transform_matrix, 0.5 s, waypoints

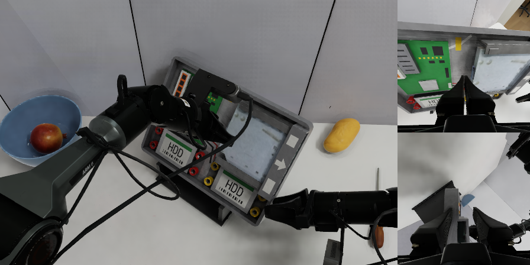R 342 -100 125, 16 88 -44, -64 43 63, 43. L 483 19 197, 42 -49 -76, -63 -76 13, 0. Camera 28 19 774, 61 5 -79, 6 -100 -2
right matrix: -0.750 -0.641 0.162 0.342 -0.177 0.431 0.885 -0.100 -0.637 0.635 -0.437 0.125; gripper: 0.043
left matrix: 0.646 -0.635 0.424 0.483 -0.429 -0.761 -0.486 0.019 0.631 0.132 -0.765 0.197; gripper: 0.000

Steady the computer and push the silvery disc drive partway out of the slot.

right matrix: -0.751 -0.638 0.171 0.344 -0.177 0.445 0.878 -0.102 -0.636 0.629 -0.447 0.123; gripper: 0.042
left matrix: 0.639 -0.632 0.437 0.469 -0.428 -0.765 -0.481 -0.003 0.639 0.121 -0.760 0.199
